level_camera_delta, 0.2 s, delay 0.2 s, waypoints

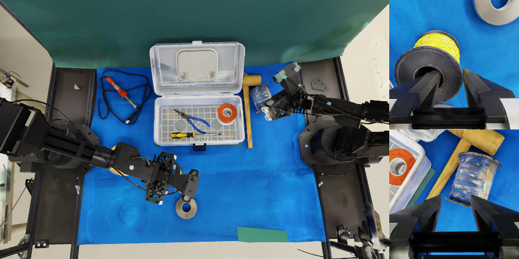R 252 772 317, -37 83 41, 82 8 57, 36. L -100 809 52, 8 100 -3, -28 -1 -96, 24. Camera 890, -1 96 27, 100 1 0

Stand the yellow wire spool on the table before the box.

R506506526462509492515 L500500499500499500476
